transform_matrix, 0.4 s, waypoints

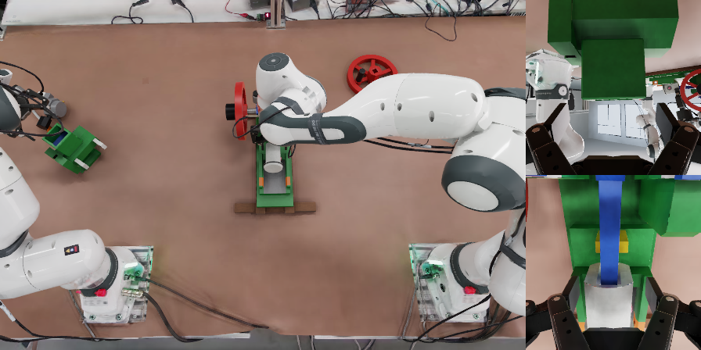R 371 14 110, -17 -1 -99, 1 -100 1, 69. L 415 719 187, -48 -73 -48, 83 -56 2, 88. Camera -47 30 1042, 33 2 -94, -1 -100 -3
right matrix: 0.985 0.006 -0.172 0.371 0.005 -1.000 -0.008 0.014 -0.172 0.007 -0.985 0.110; gripper: 0.069
left matrix: 0.283 0.830 -0.481 0.415 0.388 -0.558 -0.734 0.719 -0.877 0.022 -0.480 0.187; gripper: 0.088

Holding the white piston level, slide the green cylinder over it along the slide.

right matrix: 0.987 0.003 -0.161 0.371 0.003 -1.000 0.002 0.015 -0.161 -0.002 -0.987 0.093; gripper: 0.068
left matrix: 0.286 0.830 -0.478 0.415 0.386 -0.557 -0.736 0.718 -0.877 0.026 -0.479 0.189; gripper: 0.087
